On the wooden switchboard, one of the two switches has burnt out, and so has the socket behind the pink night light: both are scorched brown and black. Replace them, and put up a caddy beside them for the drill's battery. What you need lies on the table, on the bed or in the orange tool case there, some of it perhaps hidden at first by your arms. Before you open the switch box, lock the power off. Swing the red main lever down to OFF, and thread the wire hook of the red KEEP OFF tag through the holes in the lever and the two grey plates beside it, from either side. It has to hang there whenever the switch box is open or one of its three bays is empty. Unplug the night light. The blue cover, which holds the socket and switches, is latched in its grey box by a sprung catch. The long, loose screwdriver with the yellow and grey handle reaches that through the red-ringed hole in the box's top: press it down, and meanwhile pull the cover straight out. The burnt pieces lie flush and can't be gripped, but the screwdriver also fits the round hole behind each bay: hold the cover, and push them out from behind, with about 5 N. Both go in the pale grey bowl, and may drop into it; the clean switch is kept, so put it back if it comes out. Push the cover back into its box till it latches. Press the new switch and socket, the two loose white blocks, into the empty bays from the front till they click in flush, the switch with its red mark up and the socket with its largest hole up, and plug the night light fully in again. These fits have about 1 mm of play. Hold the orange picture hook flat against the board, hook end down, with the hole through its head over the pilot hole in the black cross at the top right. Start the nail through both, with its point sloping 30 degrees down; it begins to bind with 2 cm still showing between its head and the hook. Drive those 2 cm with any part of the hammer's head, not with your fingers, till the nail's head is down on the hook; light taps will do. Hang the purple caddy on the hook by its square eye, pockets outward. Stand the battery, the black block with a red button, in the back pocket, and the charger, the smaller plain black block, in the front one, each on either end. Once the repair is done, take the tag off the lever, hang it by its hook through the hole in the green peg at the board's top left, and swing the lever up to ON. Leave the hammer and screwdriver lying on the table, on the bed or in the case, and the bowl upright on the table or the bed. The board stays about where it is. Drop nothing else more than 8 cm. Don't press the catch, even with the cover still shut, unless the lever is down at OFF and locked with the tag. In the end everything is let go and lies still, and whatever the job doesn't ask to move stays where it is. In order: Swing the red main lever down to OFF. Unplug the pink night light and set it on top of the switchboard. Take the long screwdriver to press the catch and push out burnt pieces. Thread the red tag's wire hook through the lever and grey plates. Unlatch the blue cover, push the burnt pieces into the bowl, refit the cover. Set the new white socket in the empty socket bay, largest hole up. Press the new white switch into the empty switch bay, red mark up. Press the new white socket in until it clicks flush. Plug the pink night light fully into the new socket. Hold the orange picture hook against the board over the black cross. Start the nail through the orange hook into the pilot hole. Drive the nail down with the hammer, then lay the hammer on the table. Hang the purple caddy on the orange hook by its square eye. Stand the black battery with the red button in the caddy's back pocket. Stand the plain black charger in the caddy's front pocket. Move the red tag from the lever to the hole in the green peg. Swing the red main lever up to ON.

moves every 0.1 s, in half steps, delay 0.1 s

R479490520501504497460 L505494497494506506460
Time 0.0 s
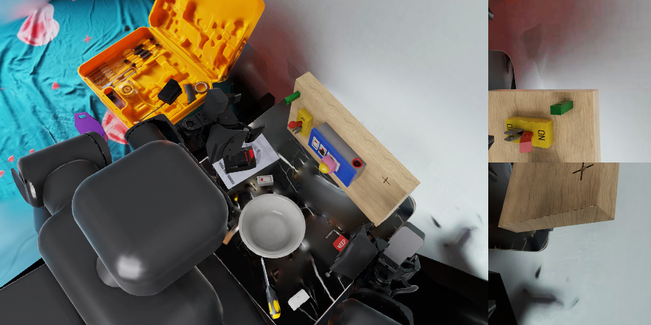C563 R585731322552557563576502435105e515726230 L509731410579527555557503418105e400728328

R460480538504506495460 L510488494491510512460
R441474557507504496460 L514474496491512512460e511498571
R460482538503504498478e493504516 L511480495494508509460e502496560
R458482539505502497492e500502512 L508480502495508510460
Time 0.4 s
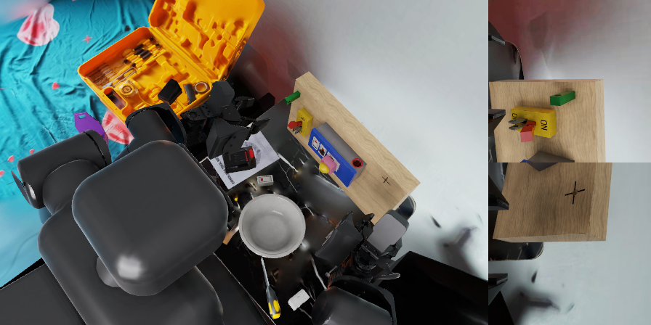C563 R578728328556555561573501432062e510728236 L511730409580536548551501414059e402728336

R461482540503506493500 L513484494491512512460
R444480553504506495500 L514474496491512512462
R457484541e496502516 L510482496493508507475
R462488537505502497500e508498502 L514476496490512511491
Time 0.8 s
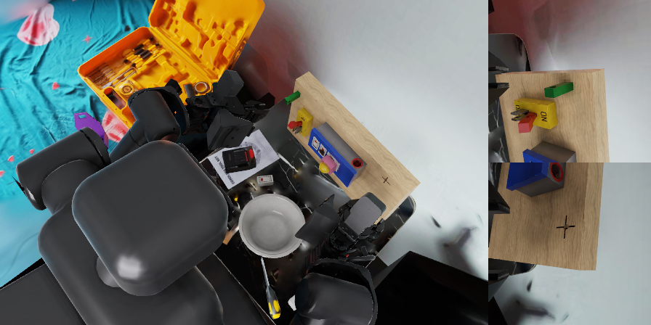C563 R570725336561552560570501428057e507729241 L513728407579546539544500410005e407727347

R467496534502506496500 L518478491485516521500e563478588
R452498544502504496500 L516470500489512513500e551478576
R453496545504504495500e501500513 L509480506497506507500
R457500541e515498505 L504492502497504507500
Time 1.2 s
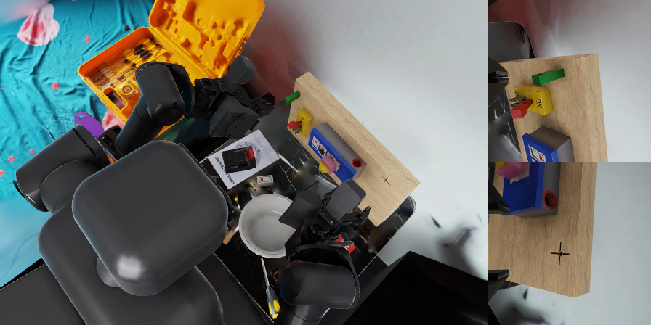C563 R563723343566548558566500425057e506729243 L516724405577557528536496407000e416724360

R464506534501502497500 L506492499494506506500
R471504529502504496500 L501494506494504506500
R468506531e515498505 L502494503497502507500
R467506530502502499500e525496506 L503494501497504507500
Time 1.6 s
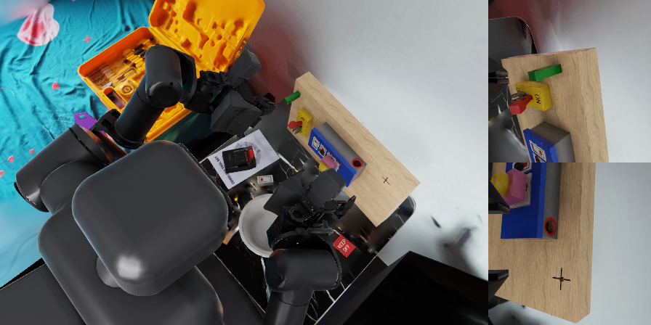C563 R556723350568546557564500423057e507729244 L517722405576561523533494406000e416719368

R471506529501504495500 L504496500494506506500
R473506526 L514494496494506509500
R478506521502502499500 L522490489496508512500e516456553
R483502518e527494507 L528488488496510512500e521454553
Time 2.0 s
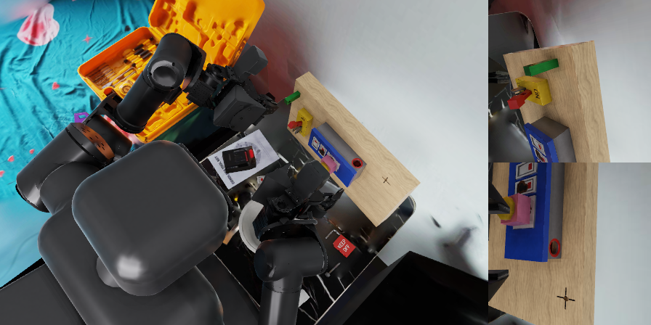C563 R551725355570544556562500422057e509729246 L519721403573566517530492405000e418714376

R481504519502502499500e535492507 L529490489495508510500
R485504518 L544500480507502503500
R484504517501502497500 L559508473517498497500e519498500
R490502511 L547508469512500497500e501492509
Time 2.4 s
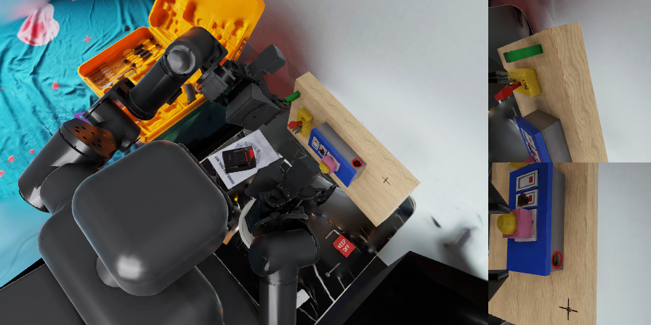C563 R548725358572543555561500421057e512728248 L527720401571569517528495404000e423708382

R487502513e513496511 L526524489507500500500
R488502515501502497500e516496511 L524540504
R485504518 L506550499e468494505
R483506518501502497500 L489550490e455494507
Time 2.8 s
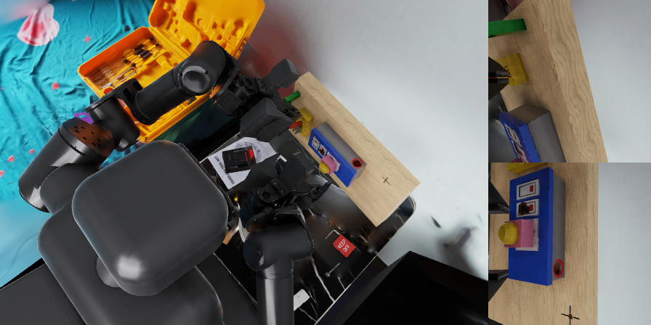C563 R545726360573542555560500420057e513728250 L533725399572567521528500404000e423708382

R488502512 L483550487
R494500506 L486548485
Re517496501 L489534490
Re520496502 L495524496
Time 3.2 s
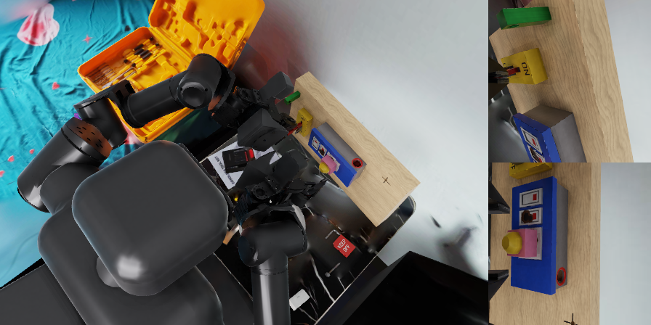C563 R543727362573541554559500420057e512728251 L531733398572567521528500404000e416708382

L499524498
L499526498
L497526499
L497520499
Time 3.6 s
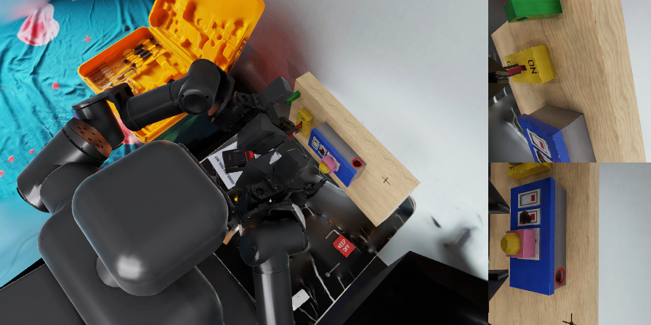C563 R543726362573541554559500420057e514727252 L531737397572567521528500404000e414708381

L497518499
L500518500
L500516500
Re513496499 L500516500
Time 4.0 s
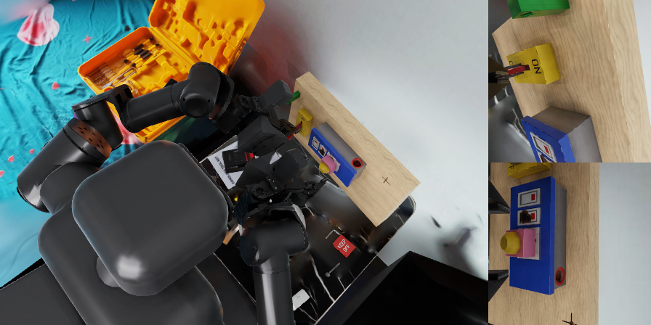C563 R543726362573541554559500420057e515727252 L532739397572567521528500404000e414709381

Re513496499 L501516502
L500514500
L497508499
L497506499
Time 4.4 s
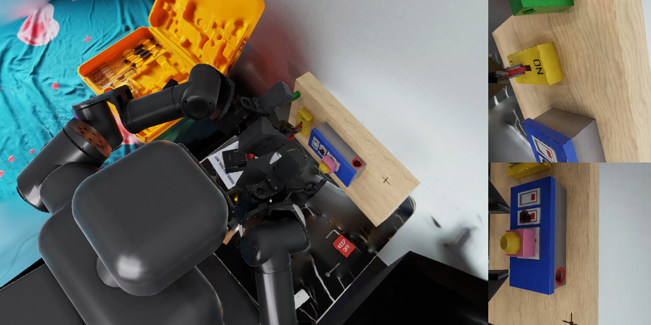C563 R543726362573541554559500420057e516727252 L532741398572567521528500404000e414709381

L497506499
L497506499
L497506499
L497506499
L497506499
L497506499
L497506499
L497506499
L497506499
L497506499
L497506499
R514508508 L497506499
R524512516 L497506499
R529512517 L497506499
R524508516 L497506499
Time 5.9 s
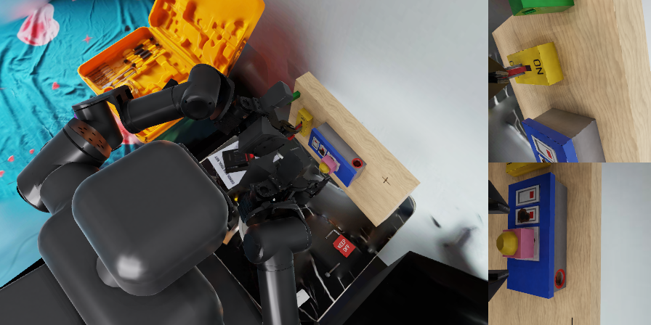C563 R546728364573541554560500420057e517726252 L532741398572567521528500404000e414709381

R519506512 L497506499
R513504511 L497506499
R511504510e520492506 L497506499
R511504510e522492505 L497506499
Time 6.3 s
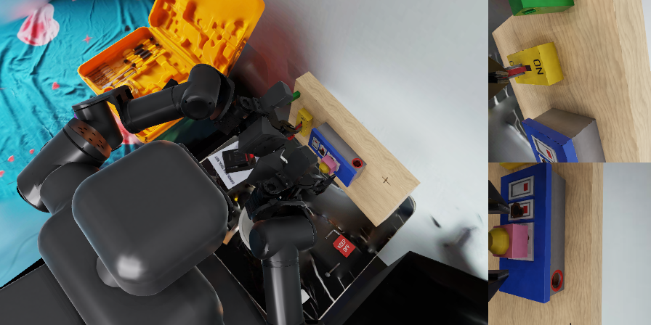C563 R549730366573541554559500419057e519725254 L532741398572567521528500404000e414709381

R512504509 L497506499
R511504510 L497506499
R506502506 L497506499
R504500502 L497506499
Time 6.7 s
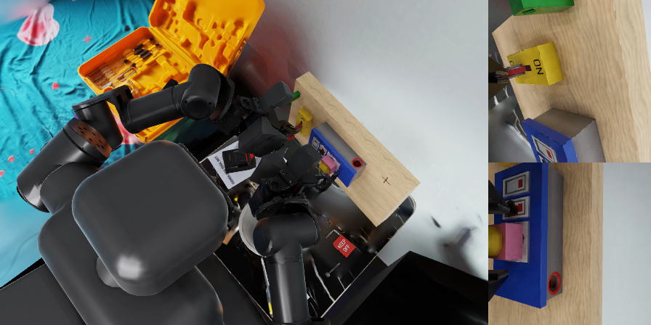C563 R551731368574541554559500419057e522724255 L532741398572567521528500404000e414709381

Re510496501 L497506499
L497506499
L497506499
L497506499
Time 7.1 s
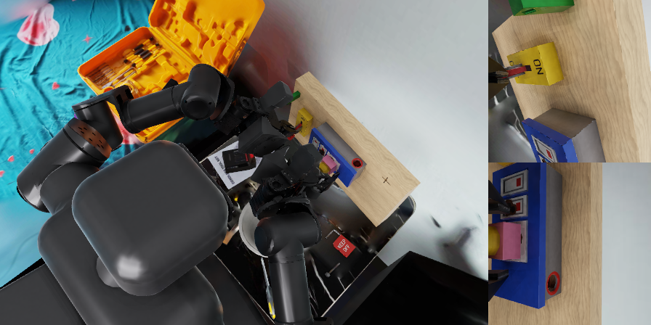C563 R552731368573541554559500419057e523724255 L532741398572567521528500404000e414709381

L497506499
L497506499
L497506499
L497506499
L497506499
L497506499
L497506499
L497506499
R500500500500500500460 L497506499
R500500500500500500460 L497506499
R500500500500500500460 L497506499
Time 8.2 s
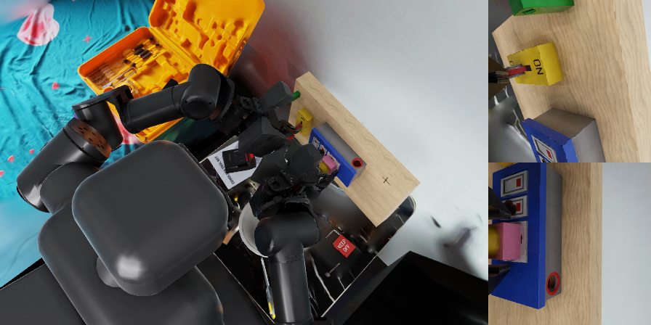C563 R552731368573541554559500420041e523724255 L532741398572567521528500404000e414709381

R500500500500500500466 L497506499
R500500500500500500466 L497506499
R500500500500500500466 L497506499
L497506499
L497506499
L497506499
L497506499
L497506499
L497506499
L497506499
L497506499
L497506499
L497506499
L497506499
L497506499
L497506499
R497498499495500508490 L480486486504506500540
R496498498489500513490 L463466474509510499540
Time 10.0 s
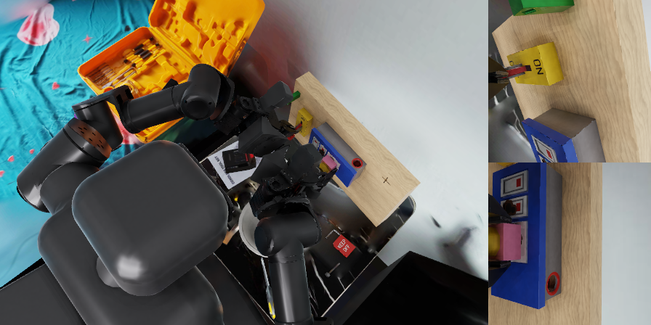C563 R552731368573542554559500419035e523724255 L531741397572567521527500404004e413709381

R496498498492500510490 L470468478508508498540
R489498493 L483484487514516496528
R481498488 L486496492523524495516
R476500484 L487500489527528495507
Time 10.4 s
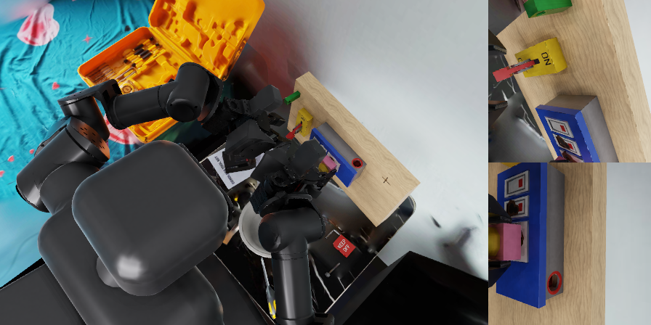C563 R550730367571548552559500419035e522724256 L526736395575563520518509402051e405705383

R473500483 L486504485526530496500
R470486478499494503490 L484506486526530496500
R465470474499490503490 L484504486526530496500
R485444483500484500490 L487506487522524498500
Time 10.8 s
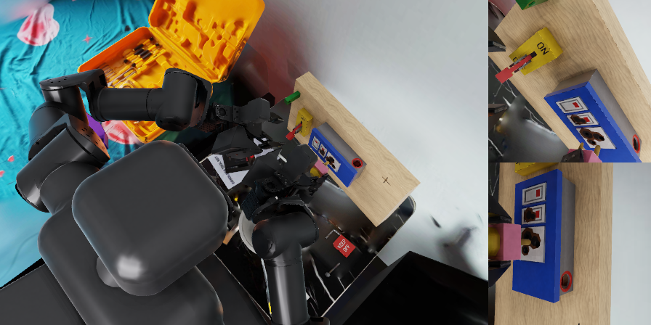C563 R545729363569549553561500421035e522724254 L524736393581556515498528404055e396696386

R502430496500478500490 L489506490518520498500
R520416502503478498490 L489504490515520498500
R519436500503486498490 L491504494509512499500
R521446504503488498490 L490504495513516499500
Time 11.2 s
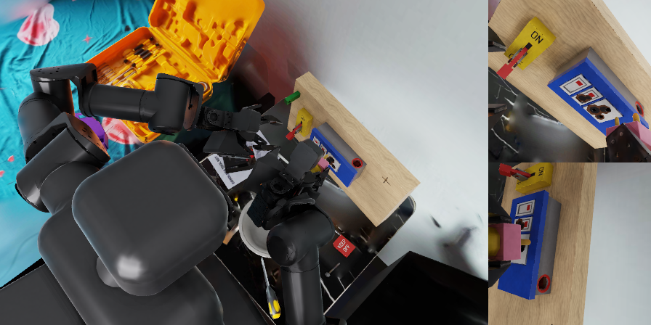C563 R544717362560550563572500431035e528722254 L522736391584553510485541410055e391691388

R519448507502486499490 L489502493523526495500
R527438509502484499490 L484506493526528496500
R527436509502484499490e557460517 L483508492526528496500
R542454519501490497490e556460515 L484506493526528496500
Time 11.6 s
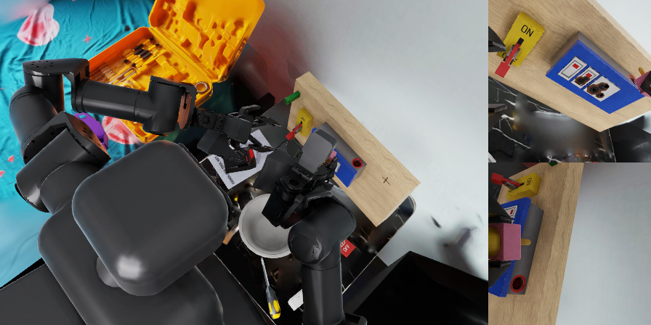C563 R546708363551551569580501440035e535717257 L520735390588548503472555422055e388686389

R553472529 L482508494527528498500
R553484533499498498490 L482508494526528496500
R550484532500496500490 L482506494526526496500
R543488525 L484506496526526496500
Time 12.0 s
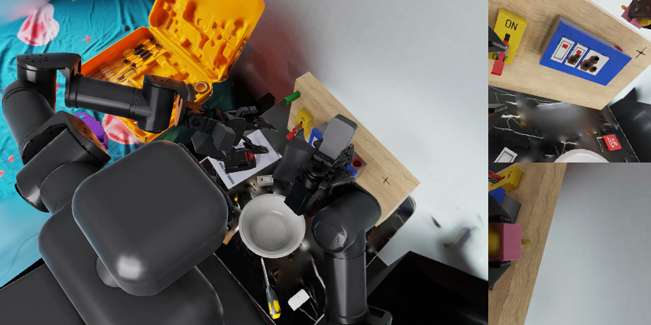C563 R555703369548551572583500444035e543711260 L517736388589545494460570441055e385682389

R535494519e524476502 L485504495526528496500
R527500517e523480500 L485504498527528498500
R524500516 L487502498526528496500
R524500516 L487502498526528496500
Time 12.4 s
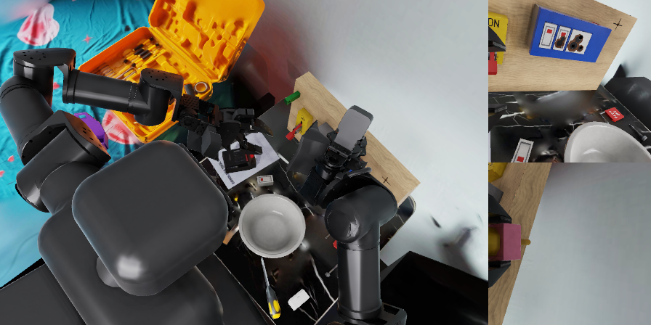C563 R562702373548550572583500445035e547707261 L514736386588544483453581465055e385680390

R525500518 L486504499527526495500
R524500516 L486502497526526496500
R521500515 L487502498521524496500
R513500511 L492500502517516497500
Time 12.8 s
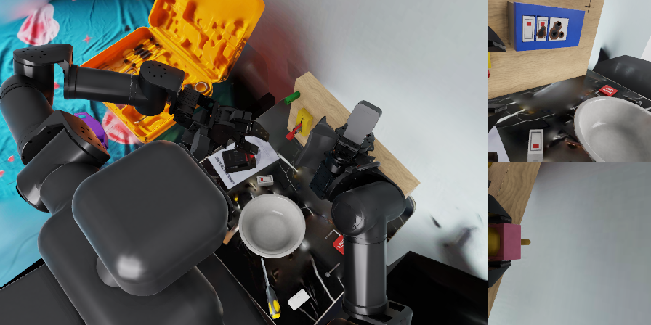C563 R566703376548550572583500444035e549705263 L511736385585545474451587491055e385679390

R506504506e511490495 L493500500517516497500
R500510504e511494491 L491498494518520496500
R501512502 L495500499516518495500
R501512502 L495500499516518495500
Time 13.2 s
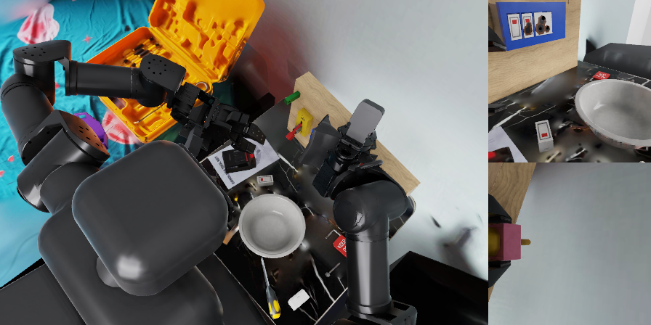C563 R568704378548550572583500444035e550703262 L509737384583547469453588508055e386679391

R503514501 L493498497518520496500
R503516501 L493498497517518497500
R502510499 L500496500508508498500
R500504500 L501496502
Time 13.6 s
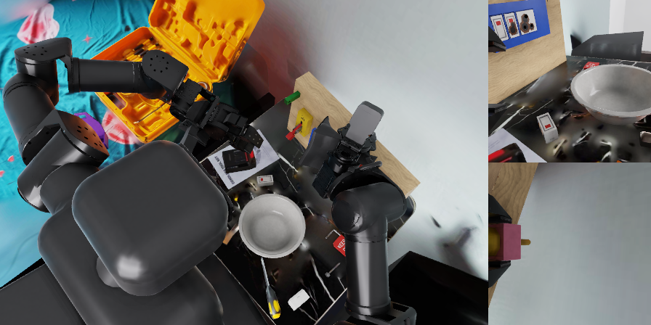C563 R568706378548550572583500444035e550703262 L508737383579549464457587524055e388679392

hold
hold
R499502498500500500519
R499502498500500500519
R500500500500500500517
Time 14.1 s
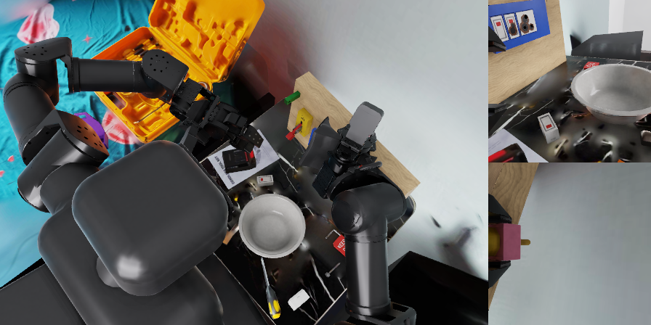C563 R568706378548550572583500444042e550704261 L508737383580549464457587524055e388679392

R498500501500500500505
hold
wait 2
L514506480513510499500
L526512458528520499500
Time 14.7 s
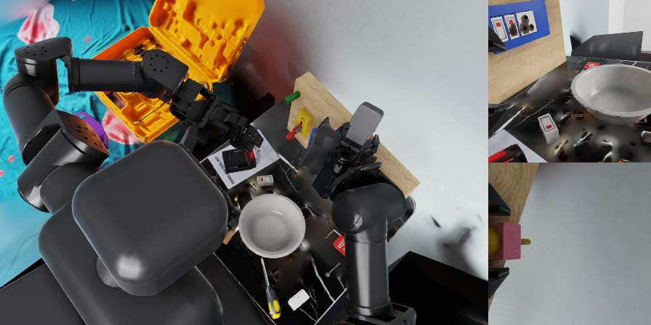C563 R568706378548550572583500444053e550704261 L508737383579549464458587527055e388679392

R486482481 L532510450528522499500
R472464458 L528510454525520499500
R473462460 L520508464520516497500
R475488455499494498500 L519508465518514498500
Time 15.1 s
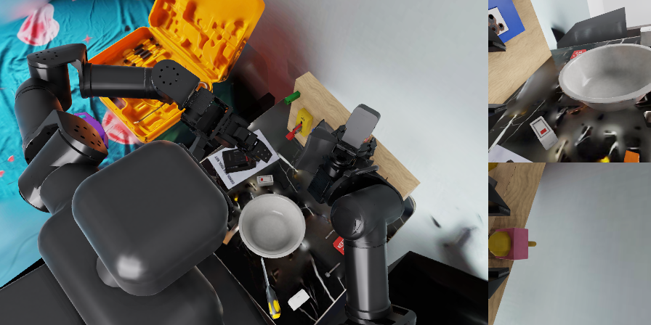C563 R565702373548551572583500444053e550704259 L514739375575556464464580548055e393684392

R470512443495488499500 L519512465521516499500
R469522437492488498500 L521510461521516499500
R472528440492488495500 L520510464519516500500
R471534441491486496500 L520508464519518500500
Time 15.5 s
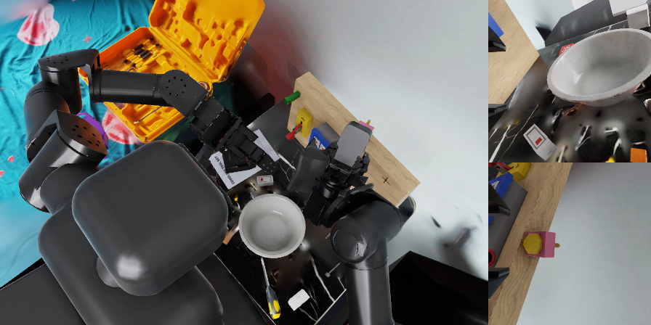C563 R558704363543553573587497451053e551705251 L518741369571560464470572562055e398687392

R470540439489486497500 L520510464521516499500
R483522464495492499500 L513506478513510499500
R483524464495492499500 L513506476512512500500
R475530452495488499500 L518510472516514500500
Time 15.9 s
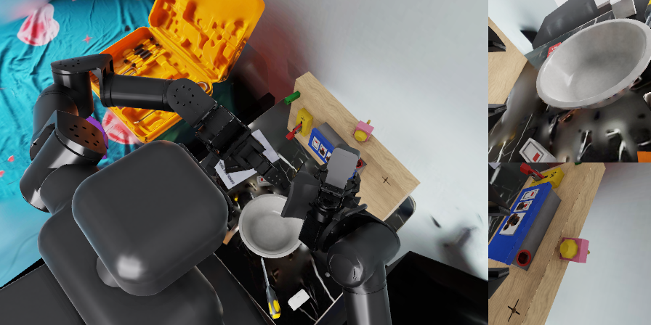C563 R553710353538556574590493458053e551706240 L521742363568564465477564573055e403690393

R471540438492486498500 L523510465518516498500
R483526461493492497500 L513508478512510500500
R483524461493492497500 L515506479512512500500
R475530452492488498500 L519512474519516500500
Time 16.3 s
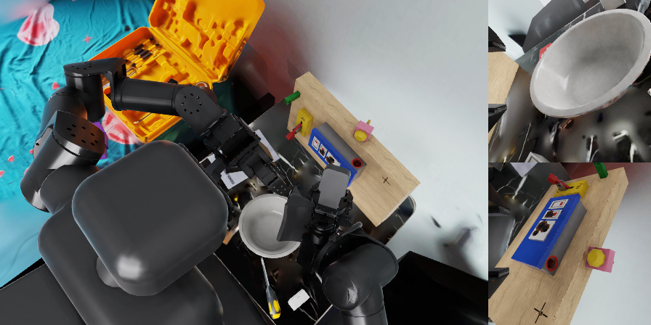C563 R549716344533558574593490465053e550705230 L525744358566567466485556581055e409693392

R470538439489486497500 L527510467521518499500
R481524462495492499500e489498462 L514508480512512500500
R481524462495492499500e488496461 L515508482509512499500
R474530450492488498500 L521512478516516500500
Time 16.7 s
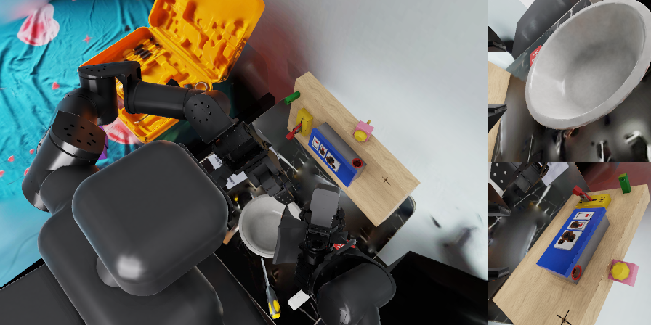C563 R544721336529562573596488473053e549703220 L529745353563570467494547588055e417695392

R470538439489486497500 L528510469518520498500
R481524462495492499500 L516508483512512500500e531512493
R479526461495492499500 L517508485510512501500e531512490
R474532450492488498500 L524510478513516499500
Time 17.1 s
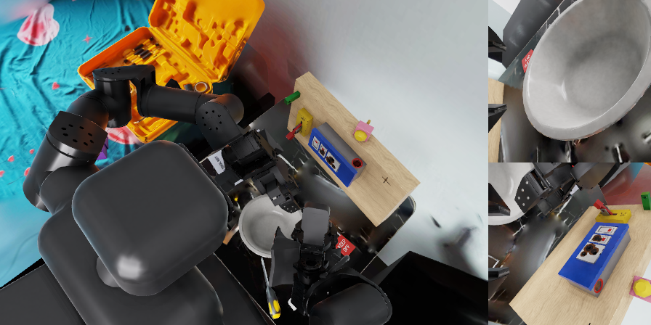C563 R540727327524565573597485481053e548699211 L533747348559573467504538592055e425696391

R467540438489484497500 L532508471517520497500
R480524460493490500500 L516510483512512500500
R477526458493492500500 L518508484510512501500
R472530451492488498500 L525512480512518500500
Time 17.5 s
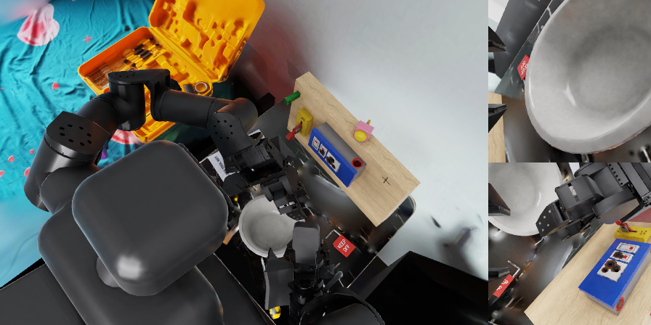C563 R536732318519568571598483490053e547691201 L537748344557576467515530594055e433697390

R464542438487484498500 L532510471515522498500
R478528460493492500500 L517510485510512501500
R477524462494492501500 L524510478512518500500
R476524461493490500500 L539516472519528500500
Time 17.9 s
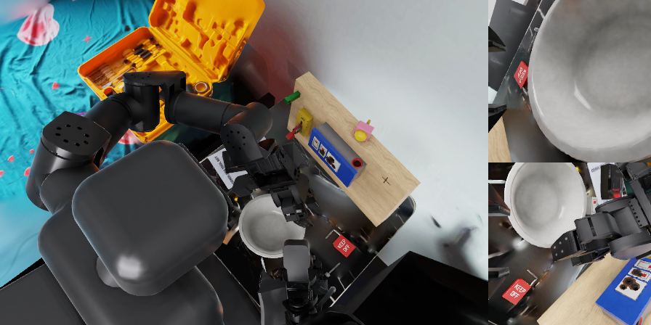C563 R531738310515571569598481498053e547682194 L543750340553578467527522594055e442696388

R472532451490488499500 L549514461522532498500
R471532452491488501500 L549518465522532498500
R475530455491490501500 L538516474519526500500
R476526461493492500500 L527512483514520501500
